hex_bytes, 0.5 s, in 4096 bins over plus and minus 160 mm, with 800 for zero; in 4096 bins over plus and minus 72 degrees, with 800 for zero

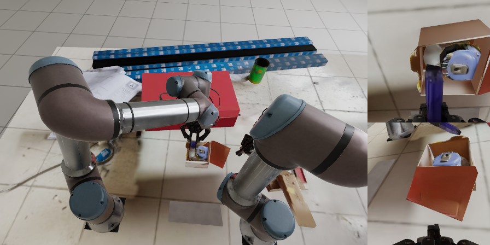R 276 868 433, -69 68 -26, -11 27 96, 1. L 55 798 436, -9 81 -58, 99 0 -16, 20. Camera 939, 1 82 57, 100 -2 0

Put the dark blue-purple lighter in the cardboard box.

8058037FD800800800FEC8D87E5924800800800FFF
